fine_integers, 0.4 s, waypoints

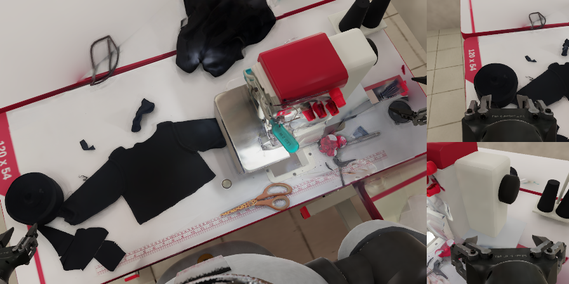R 299 -593 146, 71 39 -58, 48 -88 0, 102. L 320 341 134, 65 -14 -74, -19 -98 2, 50. Camera 85 -16 978, 30 -12 -95, -37 -93 0
29861,-59286,14645,-25293,-6419,-12999,10180,32001,34074,13420,28417,-2695,10898,4967

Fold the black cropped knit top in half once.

29861,-59286,14645,-25293,-6419,-12999,10180,33329,31031,9004,31121,1895,4867,3010
